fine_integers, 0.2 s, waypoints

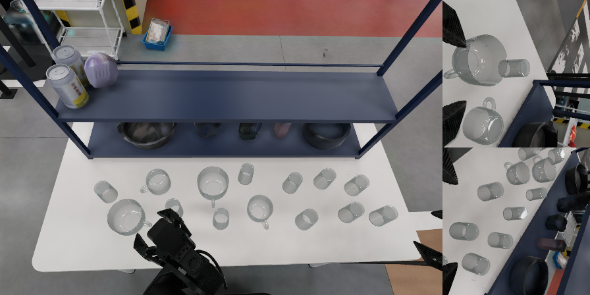R 281 -479 223, 58 52 -63, 67 -74 1, 95. L 325 187 118, 55 63 -54, 75 -66 0, 70. Camera 148 16 849, 49 -5 -87, -3 -100 3
28130,-47921,22345,-24136,-9367,-11558,9460,32528,18683,11797,-22404,-10111,-12174,7008

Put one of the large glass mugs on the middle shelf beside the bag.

28218,-47915,22402,-23996,-9309,-11684,9460,32161,17418,11772,-22255,-10282,-12178,6970
